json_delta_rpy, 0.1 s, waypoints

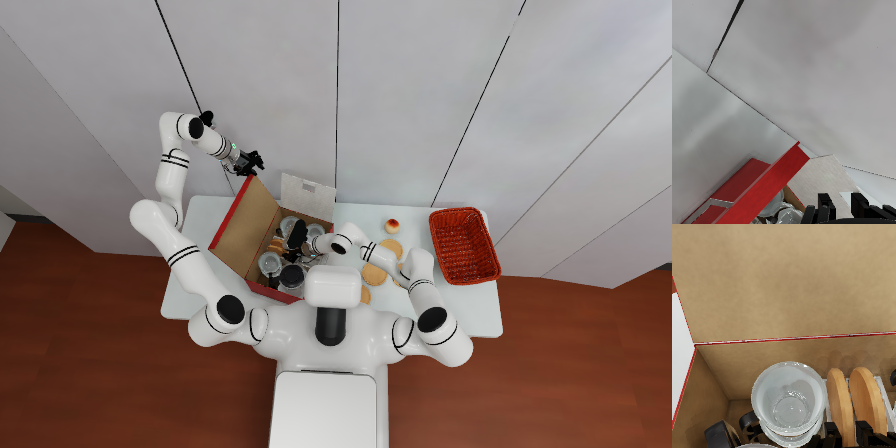R 334 178 114, 17 60 -78, 96 -27 0, 20. L 483 258 391, 31 -30 -90, 52 -75 42, 22. Camera -180 -20 1355, 46 3 -89, 7 -100 1

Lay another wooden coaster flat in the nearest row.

{"right": {"position": {"x": 7.2, "y": 8.8, "z": -9.2}, "rotation": {"roll": 0.1, "pitch": -0.5, "yaw": -0.2}}, "left": {"position": {"x": -0.1, "y": -0.2, "z": -0.1}, "rotation": {"roll": 0.1, "pitch": 0.1, "yaw": -0.3}}}
